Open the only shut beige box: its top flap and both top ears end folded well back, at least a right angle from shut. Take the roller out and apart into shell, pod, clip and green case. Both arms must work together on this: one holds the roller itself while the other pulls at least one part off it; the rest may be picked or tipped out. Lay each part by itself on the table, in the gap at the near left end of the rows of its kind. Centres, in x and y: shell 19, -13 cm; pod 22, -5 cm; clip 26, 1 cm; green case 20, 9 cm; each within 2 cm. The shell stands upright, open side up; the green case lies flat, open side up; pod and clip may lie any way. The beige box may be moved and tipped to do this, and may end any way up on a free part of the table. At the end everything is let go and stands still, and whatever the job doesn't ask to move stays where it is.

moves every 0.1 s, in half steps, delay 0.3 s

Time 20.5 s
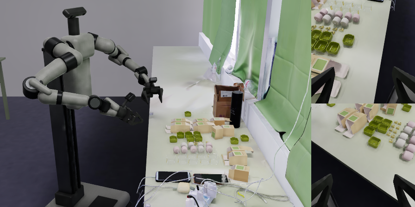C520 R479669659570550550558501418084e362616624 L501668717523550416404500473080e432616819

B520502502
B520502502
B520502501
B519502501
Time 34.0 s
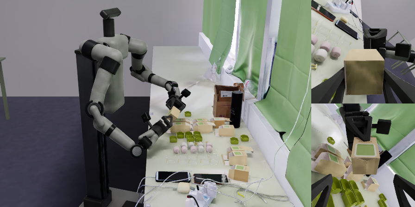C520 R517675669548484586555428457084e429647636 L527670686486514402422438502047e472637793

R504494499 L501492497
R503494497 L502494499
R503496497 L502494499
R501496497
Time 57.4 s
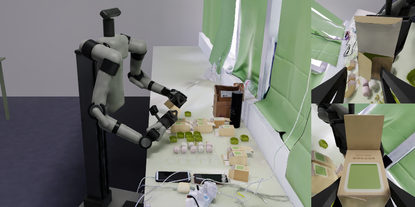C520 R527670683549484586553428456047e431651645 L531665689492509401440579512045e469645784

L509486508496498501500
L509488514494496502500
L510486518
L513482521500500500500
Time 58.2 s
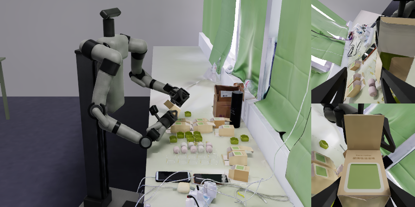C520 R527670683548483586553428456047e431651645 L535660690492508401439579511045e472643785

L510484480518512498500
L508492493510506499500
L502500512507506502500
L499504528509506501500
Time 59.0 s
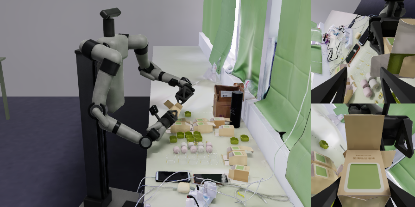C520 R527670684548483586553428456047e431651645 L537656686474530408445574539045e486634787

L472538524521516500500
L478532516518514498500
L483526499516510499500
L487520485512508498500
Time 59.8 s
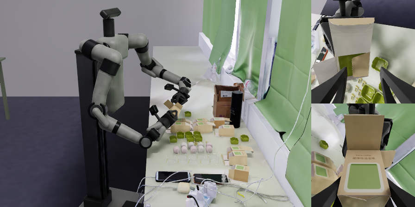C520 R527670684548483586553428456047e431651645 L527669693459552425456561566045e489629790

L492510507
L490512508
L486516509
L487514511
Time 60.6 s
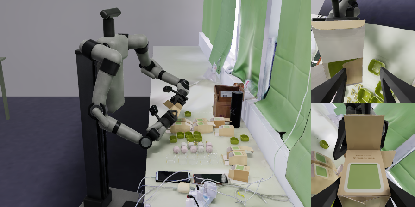C520 R527670684548484586553428456047e431651645 L525672692458553426456559567045e487630789

L508488518
L511486515
L504494507
L501500497
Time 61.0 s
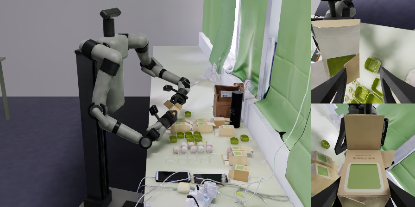C520 R526671684548484587554427457047e431651645 L525671696456555428458558570045e488628791

L496504495
L496508493497498499500
L490514503491494499500
L483520512485488501500
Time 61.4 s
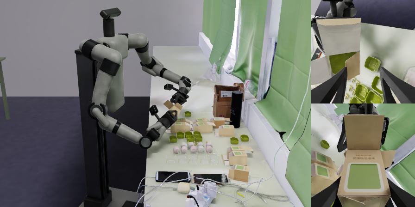C520 R526671684548484586554427457047e431651645 L526670696456555429458558570045e489627791

L475528514480484502500
L470536510478482503500
L468538504478484505500
R501494497 L466538500483486506500
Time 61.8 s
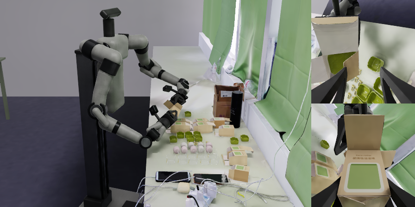C520 R526671684548484586554428457047e431651645 L525672696462549422455564562045e485630792

R504490499 L472530503491494505500
R506488498 L477524506
R508484499 L492502515499500503500
R508484499 L506486523494496502500
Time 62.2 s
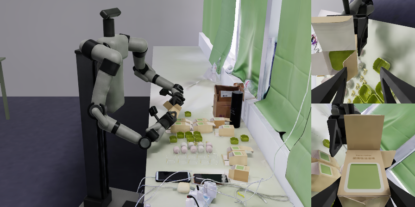C520 R525672684548486587555428458047e430651645 L524675697472535411448573545045e477636792

R508484499 L519470513497498503494
R502494499 L526460496499500503494
R496506501 L538450488500500500488
R496508501 L539448485499500498488
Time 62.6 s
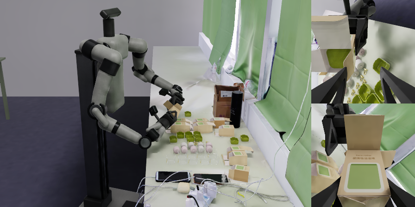C520 R526671684548484586554428456047e430651645 L524674699473532409446573542044e476636792

R496506501 L523468493499500498488
R496504501 L508486499500500500492
L499498503501500502495
hold
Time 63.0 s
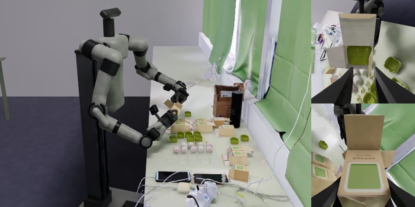C520 R527670684548483586553427456047e431651645 L530666696473532409446573541027e480633793

hold
hold
hold
hold
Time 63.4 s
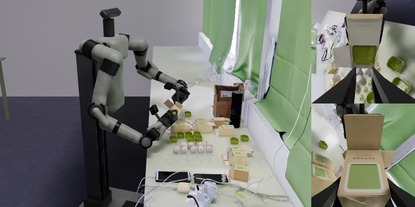C520 R527670684548483586553427456047e431651645 L531665696473532409447574542020e481632793

hold
L499500511504502501506
L499502521508506499506
L491512524518514498523
L485520520527520498520
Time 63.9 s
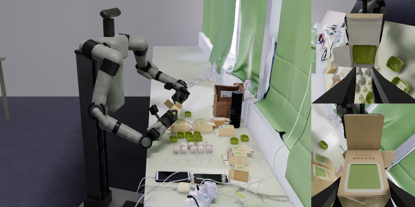C520 R527670684548483586553427456047e431651645 L531665697473532409446573542021e481632793

L491514497528522497511
L503504476527520498500
L502502474515512495500
L498506482505504496500
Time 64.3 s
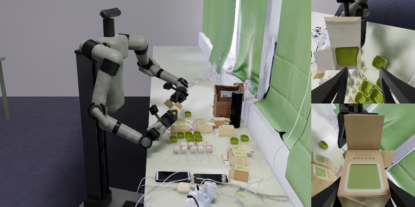C520 R527670684548483586553427456047e431651645 L527669700463545418451565558044e484628794

L487522500497496499500
L482526508491492499500
L475530508481486500500
L475530502475482500500
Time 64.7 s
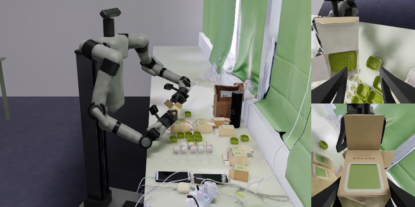C520 R527670684548483586553427456047e431651645 L526671697458553426456560567044e488627792

L476528497475482502500
L479522492477486501500
L492508496485492501500
L503498501494496500500
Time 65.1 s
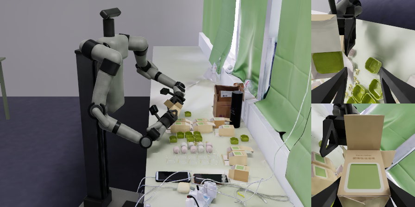C520 R527670684548483586553427456047e431651645 L523676698465545418451566557044e481632793

L516480510495496497500
L529464518491492499500
L536450507491494499494
L534450493497498499494
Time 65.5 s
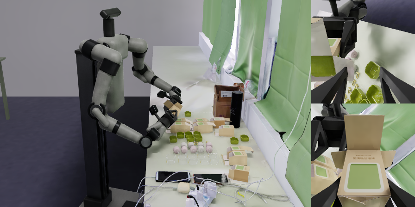C520 R527670684548484586553427457047e431651645 L520678697470535411447571546044e475636792

L539446483499500496488
L541446484499502496488
L524470490499500498488
L511488496499500498492
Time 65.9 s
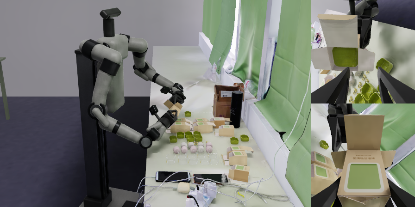C520 R527670684548484586553427457047e431651645 L526670698474532409445572541037e477634793

hold
hold
hold
hold
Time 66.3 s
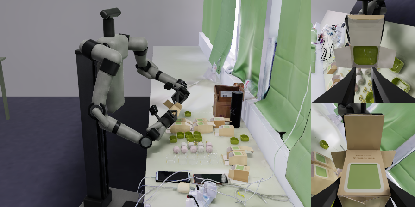C520 R527670684548484586553427457047e431651645 L530665696473532409446573542021e481632793

R489508497496490514490 L487510498502490512500
R478518497494482527490 L470522493504478524500
R470530493490476535490 L458530493506474532500
R473524488490478533490 L456534495507474534500
R472524490490478533490 L463530497506474532500
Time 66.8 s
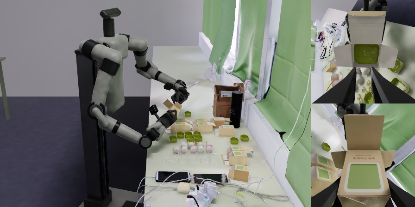C520 R525671684545486588559431458047e430649642 L529666696476532408441570540020e479632794

R469526489490478535490 L463528495504474532500
R470524493492476532490 L461532496504472532500
R473524490490478533490 L461530496506472532500
R473526490490478535490 L461530496506474532500
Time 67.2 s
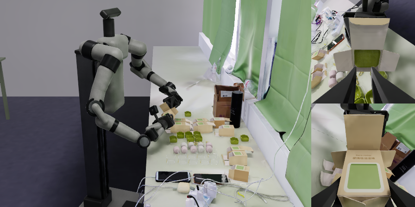C520 R519676683533499594579446472047e430642630 L521672694486531406420553529020e470631799

R469526489490478535490 L461530496506474532500
R472526490492478534490 L460530494506474532500
R472526490492478534490 L458528493504474532500e484490509
R472526490492478534490 L460528492504474532500e490490508
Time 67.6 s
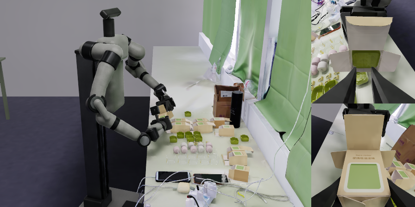C520 R513681683516509598593464488047e433635624 L514678693497533405407533514020e463631802

R470524491492478532490 L463530495506474530500
R477526493483484526490 L471530495506480523500
R480524498479486519490 L473532494503484522500e492506494
R489526499469492508490 L490532495501490510500e503508491
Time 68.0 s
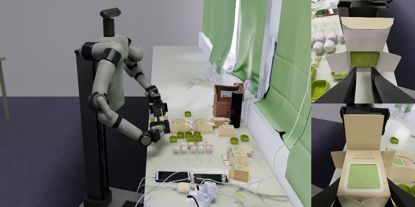C520 R507686682497515599599487505047e436632622 L507685691507536407401511497020e459630804

R499522504462498500490 L504538501
R500520506458500495490 L514534504
R499522504458500495490 L508528504
R501522502461500496490 L502528506
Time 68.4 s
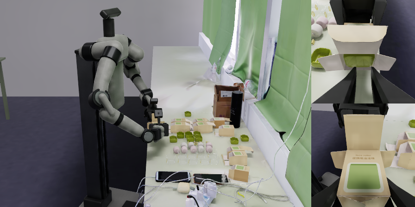C520 R503692682488530595599500513047e438627619 L501692691510540409401498488020e456631802

R501518502467500496490 L502524506
R501512502473500496490 L501518502
R502506499484502497490 L502506499
R502506499487502498490 L502506499e508500498
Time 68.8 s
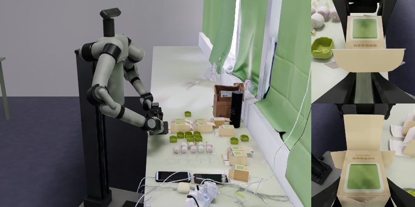C520 R503696684489552584599500513047e437622615 L502699692511540409401499488020e455634800

R499510498483500499490 L503508501e508500498
R499508503482500497490 L505512503
R503506503484500497490 L507510502
R503508501482500497490 L505508503
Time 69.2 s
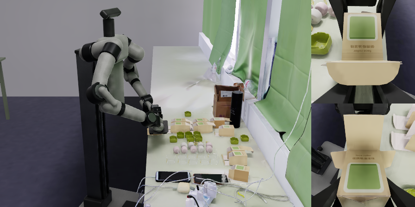C520 R503698684490564576599500513047e438619614 L501702693510539409401499488020e455635799

R502506499487500498490 L504504501
R503498503
R504498499 L503496497
L504496499
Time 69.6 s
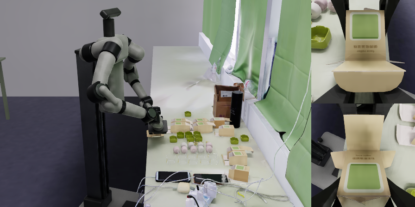C520 R502700685490572569599501513047e438618614 L501705694511540409401499487020e455636798

L504496499
L504496499
hold
hold
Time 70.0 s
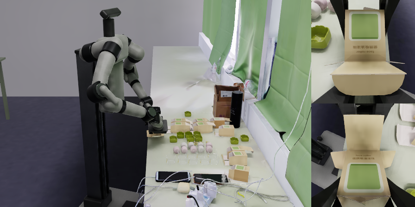C520 R502700685490573568599501513047e438618614 L501705693511539409401499488020e455636798

R500502500 L500502500
R500506500 L500506500
R499510498 L500508500
R500510500 L500506500
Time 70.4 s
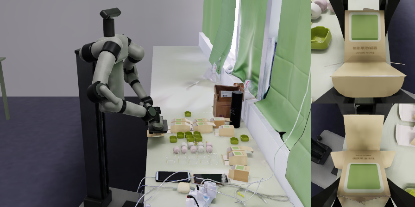C520 R502700685491573568599500513047e438618614 L502705693511539409401500488020e455636798

R500512500
R501512502
R500512500
R497516499
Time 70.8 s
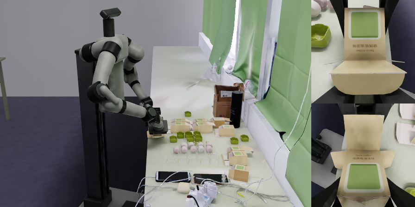C520 R503701685491574567599500513047e439618614 L502706693511539409401500488020e454637797

R500500500500500500490
R500500500
hold
R501504496
